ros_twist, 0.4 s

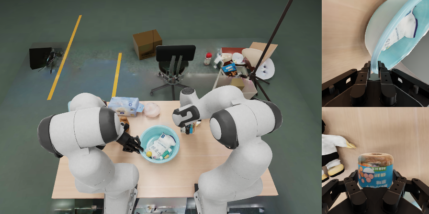R 388 -129 66, -16 -12 -98, -99 7 15, 69. L 214 163 93, -30 -72 -62, 38 -69 62, 15. Camera -163 33 1147, 55 2 -84, 5 -100 1

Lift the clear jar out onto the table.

right_twist: {linear: {x: 0.001, y: 0.001, z: -0.036}, angular: {x: 0.01, y: 0.03, z: 0.00}}
right_gripper: {position: 0.029}
left_twist: {linear: {x: -0.001, y: 0.000, z: 0.000}, angular: {x: 0.00, y: 0.00, z: 0.00}}
left_gripper: {position: 0.000}
